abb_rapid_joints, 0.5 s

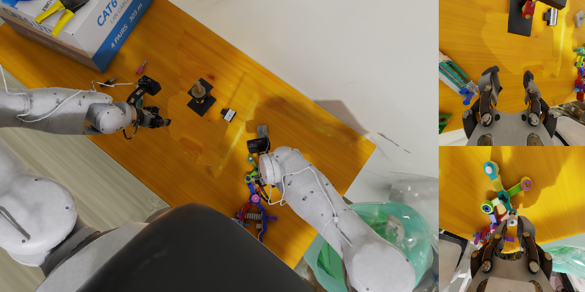R joints 0 -83 -33 -74 11 16 56, 386 -16 54, 0 1 -100, 79 -62 0, 20. L joints 16 -3 27 -109 -16 7 -4, 325 383 86, 51 -23 -83, 8 -95 31, 48. Camera 182 20 1039, 19 16 -97, 63 -78 0
T_ROB_R: MoveAbsJ [0.5,-83.5,-32.6,-74.1,10.7,16.3,56.0], vmax, fine, tool0;
T_ROB_R: g_MoveTo 20.4;
T_ROB_L: MoveAbsJ [16.4,-2.9,27.3,-109.3,-16.2,7.2,-3.8], vmax, fine, tool0;
T_ROB_L: g_MoveTo 47.5;

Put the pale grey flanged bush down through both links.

T_ROB_R: MoveAbsJ [0.5,-83.6,-32.6,-74.1,10.6,16.3,56.0], vmax, fine, tool0;
T_ROB_R: g_MoveTo 8.2;
T_ROB_L: MoveAbsJ [13.6,-4.0,24.8,-104.0,-24.4,16.1,-13.7], vmax, fine, tool0;
T_ROB_L: g_MoveTo 52.2;
